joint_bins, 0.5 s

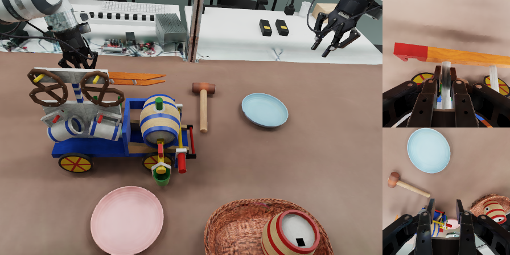R joints 17 8 -6 -98 19 101 68, 557 -327 352, -16 30 -94, -87 -49 -1, 36. L joints 23 39 -35 -88 6 110 -21, 632 421 154, -24 -23 -94, 22 -96 18, 12. Camera -107 182 745, 65 -14 -75, -9 -99 10

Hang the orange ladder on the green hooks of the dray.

128 128 128 128 128 128 128 107 126 144 130 140 129 108 125 1
